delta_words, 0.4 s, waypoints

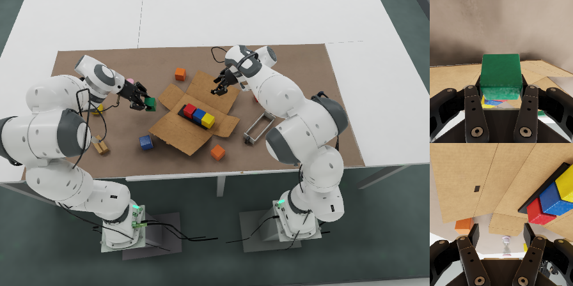R 3 984 770, -64 76 12, -19 -1 -98, 66. L -308 1013 693, 61 79 -1, 2 0 100, 50. Camera 1111, 1 90 43, 100 -1 0

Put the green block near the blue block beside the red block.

R right 142 down 10 away 62 tipaway 1 ccw 29 tipright 4 close 1 L right 140 up 3 away 25 cw 30 close 40
